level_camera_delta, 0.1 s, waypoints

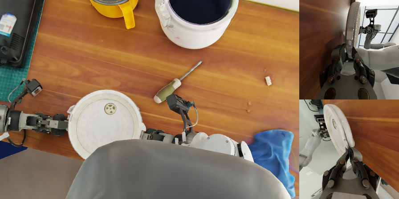R -14 978 72, -76 61 21, 59 79 -15, 0. L -240 994 108, 98 21 -7, 21 -98 -1, 15. Camera 1048, 0 98 18, 100 0 0

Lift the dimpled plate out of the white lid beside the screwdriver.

R507500496504501519500 L503499500500500500485
